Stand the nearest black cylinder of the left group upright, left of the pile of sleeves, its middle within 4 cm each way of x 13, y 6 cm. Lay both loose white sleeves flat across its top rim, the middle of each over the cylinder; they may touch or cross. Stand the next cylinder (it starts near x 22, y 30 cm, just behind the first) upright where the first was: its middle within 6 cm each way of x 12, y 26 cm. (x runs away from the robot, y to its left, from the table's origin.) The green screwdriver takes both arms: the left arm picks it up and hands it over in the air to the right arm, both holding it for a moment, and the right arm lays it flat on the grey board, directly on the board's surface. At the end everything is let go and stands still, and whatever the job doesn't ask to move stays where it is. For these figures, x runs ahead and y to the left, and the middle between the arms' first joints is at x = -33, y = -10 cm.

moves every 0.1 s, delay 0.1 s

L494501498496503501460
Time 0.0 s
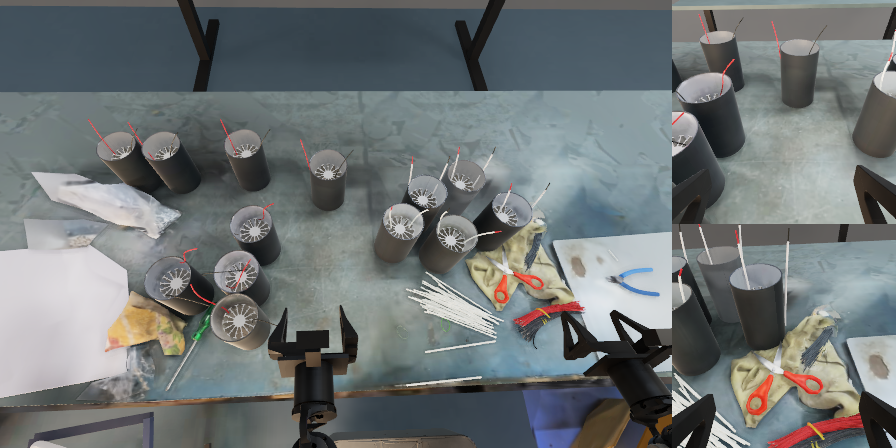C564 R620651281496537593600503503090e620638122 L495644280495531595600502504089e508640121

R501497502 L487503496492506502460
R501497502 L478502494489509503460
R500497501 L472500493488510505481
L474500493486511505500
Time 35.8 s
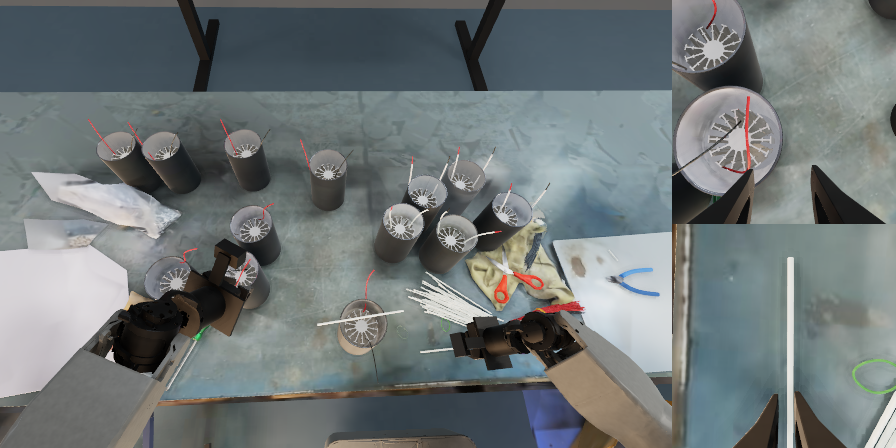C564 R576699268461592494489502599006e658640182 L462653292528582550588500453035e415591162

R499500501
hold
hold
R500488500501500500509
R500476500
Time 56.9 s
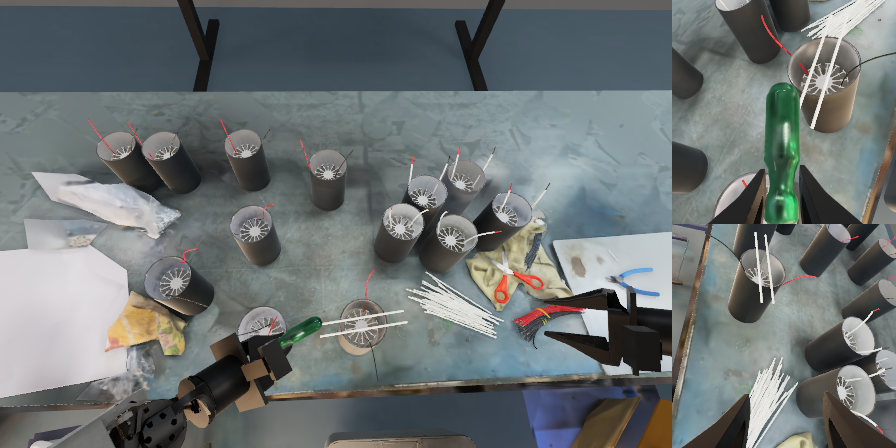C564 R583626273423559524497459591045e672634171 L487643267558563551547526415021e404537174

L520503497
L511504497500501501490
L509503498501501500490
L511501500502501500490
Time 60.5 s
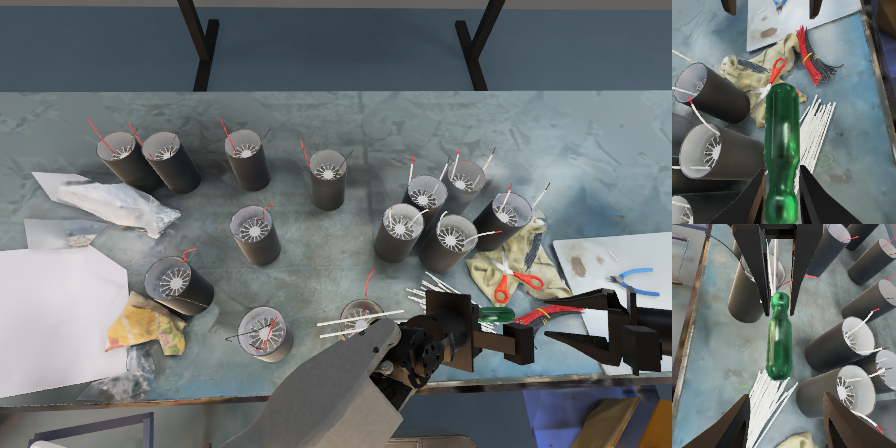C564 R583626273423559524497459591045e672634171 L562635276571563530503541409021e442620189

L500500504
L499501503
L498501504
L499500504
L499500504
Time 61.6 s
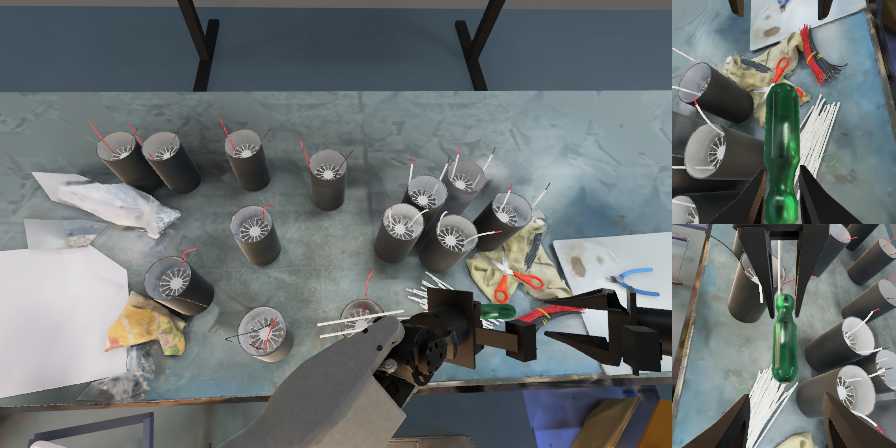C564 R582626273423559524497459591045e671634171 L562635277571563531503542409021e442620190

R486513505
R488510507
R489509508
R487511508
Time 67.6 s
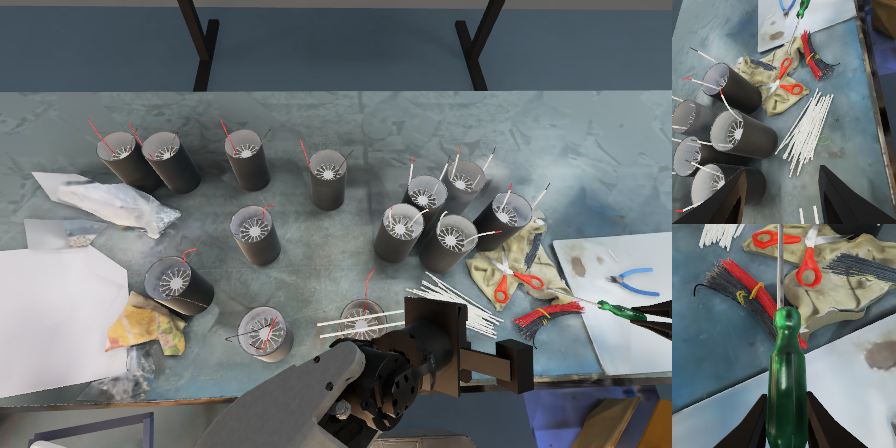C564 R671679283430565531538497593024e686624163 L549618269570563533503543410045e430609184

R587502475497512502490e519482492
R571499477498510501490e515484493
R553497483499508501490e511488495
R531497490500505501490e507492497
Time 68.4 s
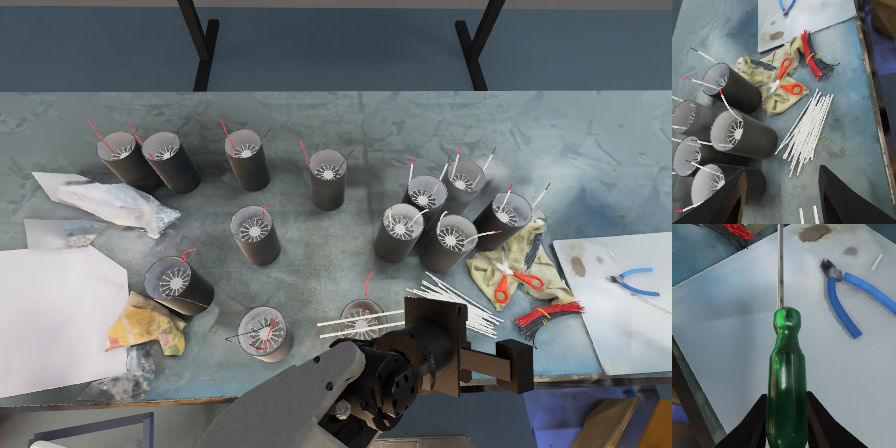C564 R709679274436564542555501583024e694616159 L549618269570563533503543410045e430609184

R500498501
R500498501
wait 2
R497511503
R494523505
R492532506
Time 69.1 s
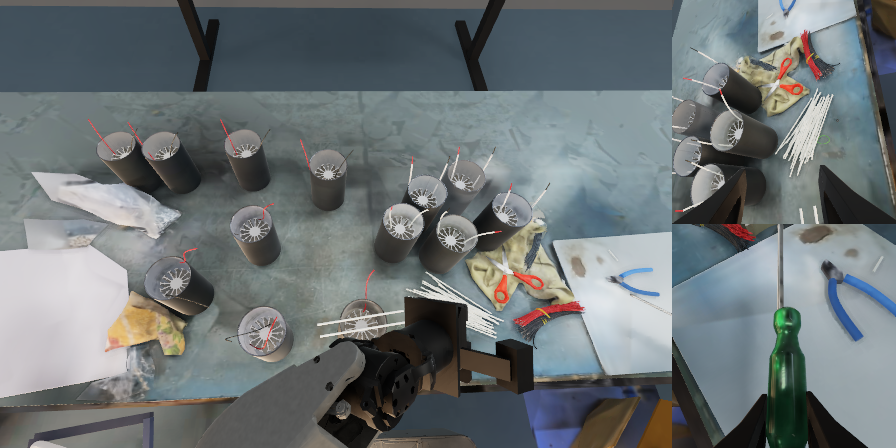C564 R709681274435564541554501584024e694617160 L549618269570563533503543410045e430609184

R493533507
R493529505
R495524505
R499516503
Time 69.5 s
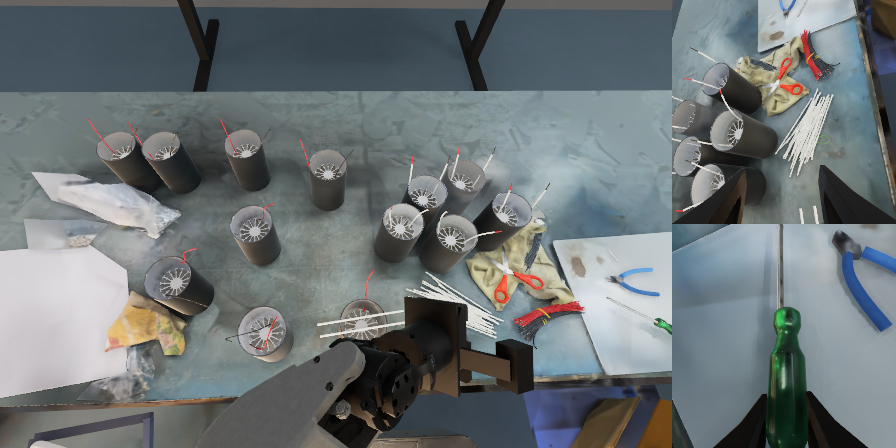C564 R706694275435564541554501584024e690620165 L549618269570563533503543410045e430609184

R501511503
R501505502500500500522
R501503502500501499522
R501503500500501499520
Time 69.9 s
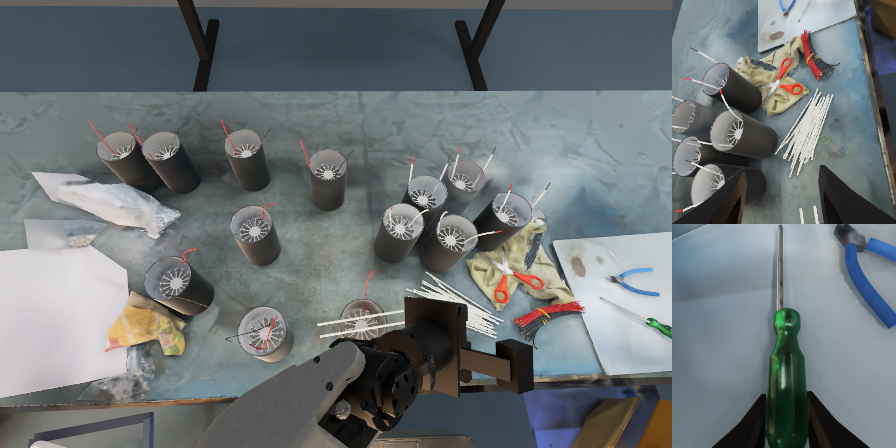C564 R706697277435563542554501584033e689622168 L549618269570563533503543410045e430609184

R500503498
R500502499
hold
hold
R503486498
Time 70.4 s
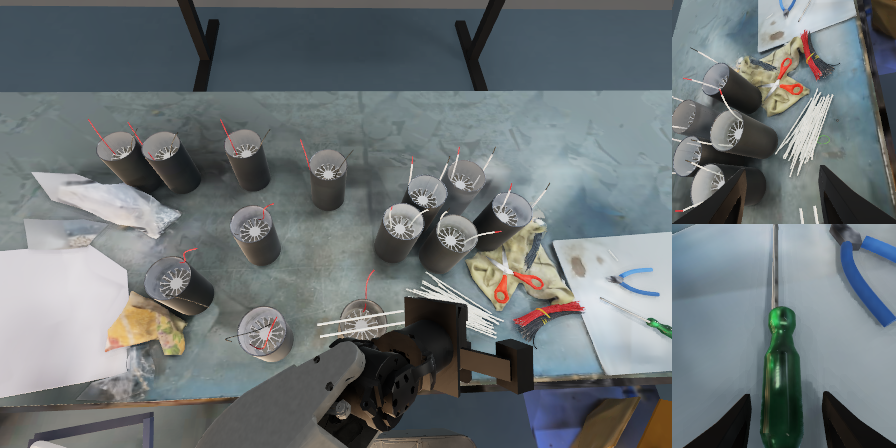C564 R706697277436564542555500584044e689622167 L549618269570563533503543410045e430609184

R505471497
R512458489
R522451484
R524457483
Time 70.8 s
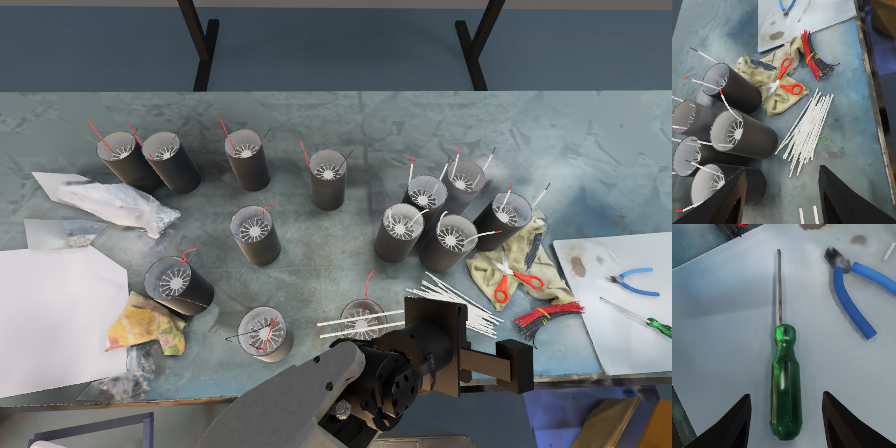C564 R708685275435563542555501583044e692619163 L549618269570563533503543410045e430609184

R519466484
R508484490
R500496496
R497504497
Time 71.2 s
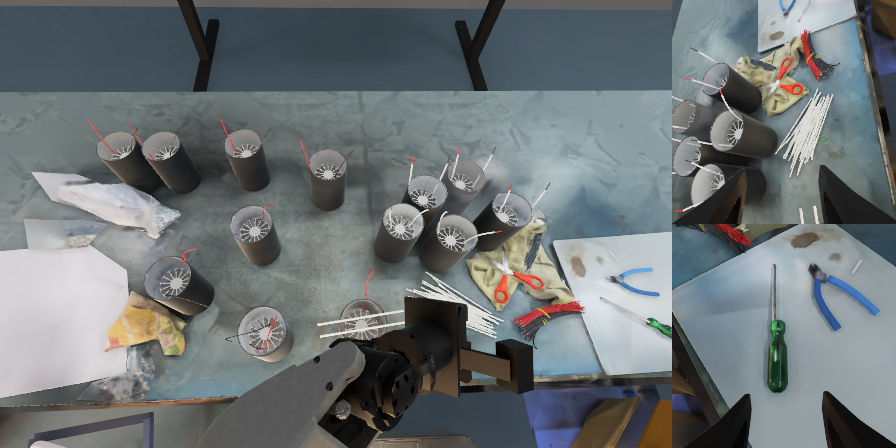C564 R716672272436564543555499584044e697612157 L549618269570563533503543410045e430609184

R498502498
hold
hold
hold
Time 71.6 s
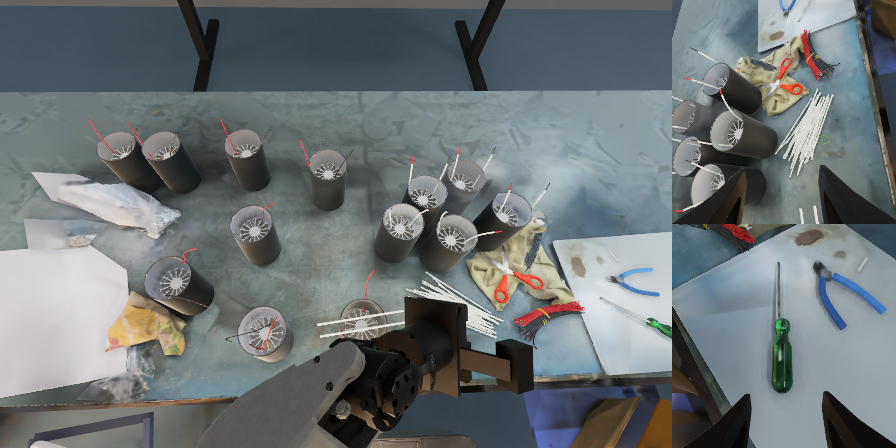C564 R715673271436564542555500584044e697613157 L549618269570563533503543410045e430609184

hold
hold
hold
hold
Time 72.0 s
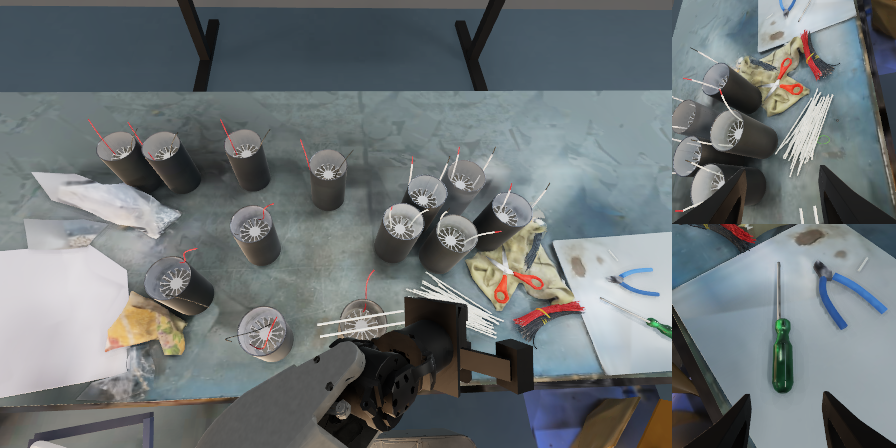C564 R715673271436564542555500584044e697613157 L549618269570563533503543410045e430609184

hold
hold
hold
hold
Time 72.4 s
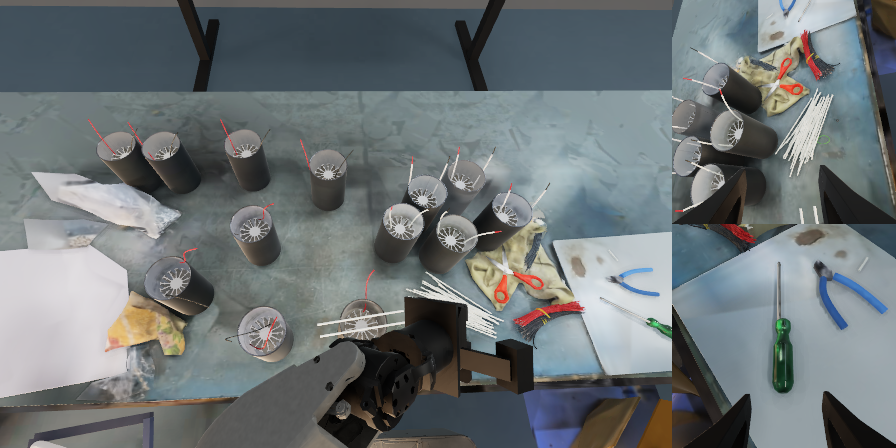C564 R715673271436564542555500584044e697613157 L549618269570563533503543410045e430609184

hold
hold
hold
hold
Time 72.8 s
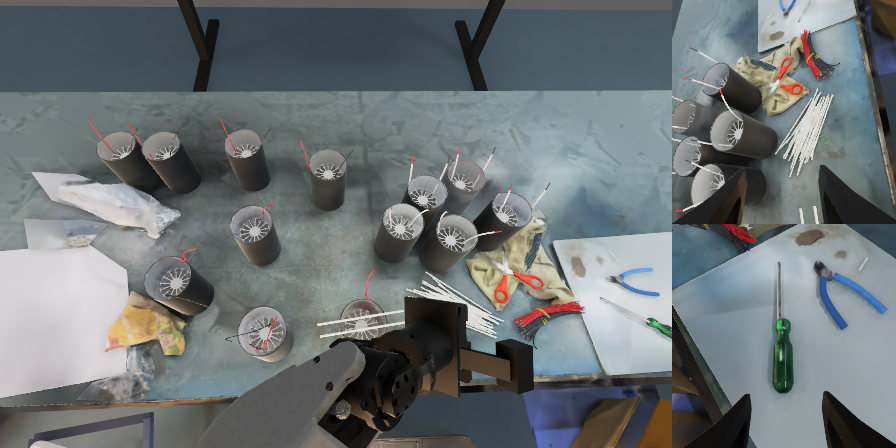C564 R715673271436564542555500584044e697613157 L549618269570563533503543410045e430609184

done
